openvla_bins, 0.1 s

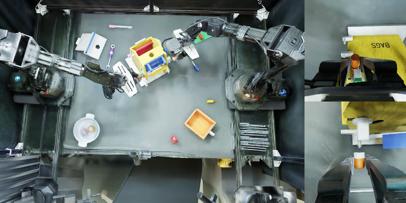R 109 -204 1009, -40 43 81, -51 -84 19, 15. L -63 -107 984, 40 -10 91, -50 -86 12, 14. Camera 1064, 1 -19 -98

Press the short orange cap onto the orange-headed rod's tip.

128 128 128 129 127 128 0 128 128 128 128 128 128 0
